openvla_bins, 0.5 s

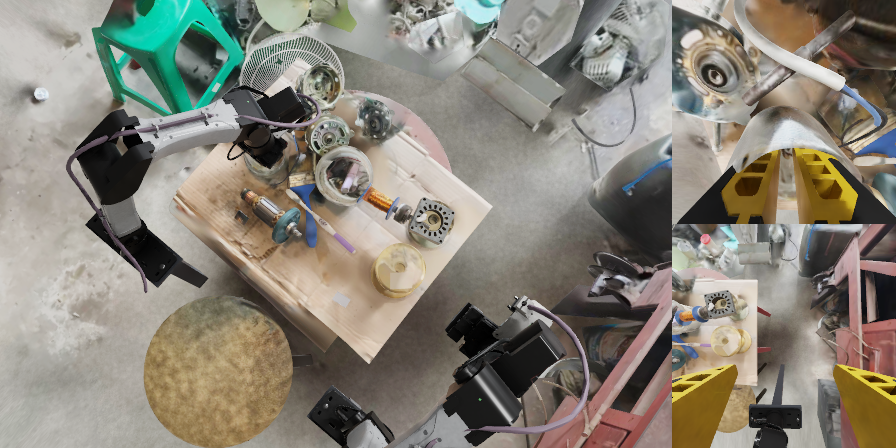R 258 181 994, 28 -16 95, 78 62 -12, 94. L -148 -153 1320, 3 14 99, 77 62 -12, 10. Camera 1304, 0 -21 -98

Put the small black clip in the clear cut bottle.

128 128 128 128 128 128 255 128 128 128 128 128 128 0
